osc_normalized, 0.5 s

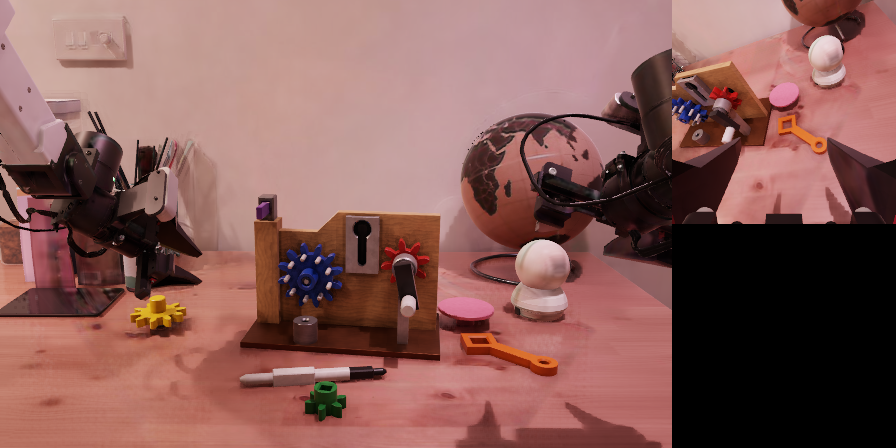R 263 -251 192, 82 19 -54, 0 -95 -33, 74. L 434 186 105, 54 -60 -59, 80 15 58, 44. Camera -338 -16 350, 97 1 -23, 2 -100 0

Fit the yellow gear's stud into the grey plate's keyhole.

[-0.085, -0.156, 0.105, -0.430, -0.004, 0.019, -0.72, 0.133, 0.290, -0.086, -0.060, 0.444, 0.164, -0.03]
